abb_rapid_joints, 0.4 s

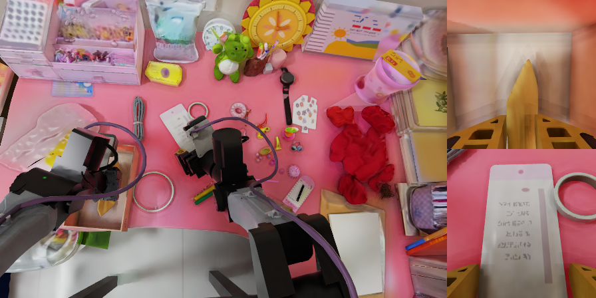R joints 11 106 38 22 -15 -15, 390 -104 13, 62 38 -68, 52 -85 0, 66. L joints -22 94 51 -30 1 -15, 303 93 39, 27 -13 -95, -13 -99 10, 16. Camera 169 -63 755, 27 -14 -95, -4 -99 14
T_ROB_R: MoveAbsJ [10.7,105.7,38.2,22.3,-14.9,-14.7], vmax, fine, tool0;
T_ROB_R: g_MoveTo 65.7;
T_ROB_L: MoveAbsJ [-22.0,94.1,50.9,-29.5,1.3,-15.4], vmax, fine, tool0;
T_ROB_L: g_MoveTo 16.1;

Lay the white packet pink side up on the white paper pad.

T_ROB_R: MoveAbsJ [10.5,107.8,37.4,20.9,-14.7,-14.4], vmax, fine, tool0;
T_ROB_R: g_MoveTo 56.0;
T_ROB_L: MoveAbsJ [-21.6,94.3,52.1,-31.3,0.2,-15.2], vmax, fine, tool0;
T_ROB_L: g_MoveTo 16.4;
